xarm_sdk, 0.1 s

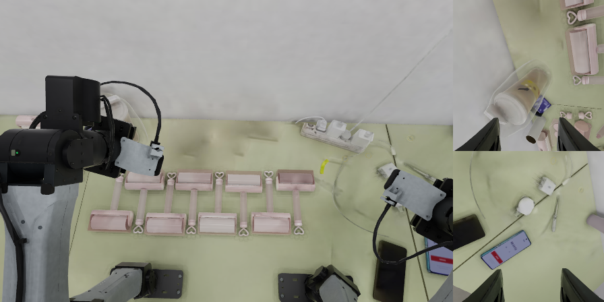R 168 -371 314, 36 -30 -88, 78 -42 46, 43. L 279 229 313, 46 0 -89, -86 24 -44, 44. Camera 57 11 811, 39 1 -92, 3 -100 0
right.set_servo_cartesian([167.9, -371.1, 314.2, 152.5, 4.9, 59.3])
right.set_gripper_position(376)
left.set_servo_cartesian([278.8, 229.1, 313.0, -153.5, 6.0, -102.4])
left.set_gripper_position(381)

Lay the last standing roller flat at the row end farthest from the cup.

finish()
